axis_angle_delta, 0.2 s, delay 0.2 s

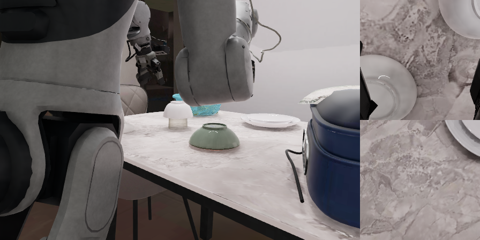R 454 -235 193, 80 14 -59, 16 -99 -2, 121. L 457 67 174, 35 -13 -93, -31 -95 1, 76. Camera -469 -392 222, 92 35 -18, 36 -93 0

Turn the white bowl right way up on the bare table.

left position: 1.7 -7.4 -1.7; rotation: 0.42 0.85 -0.31 15.6; gripper: 6.7
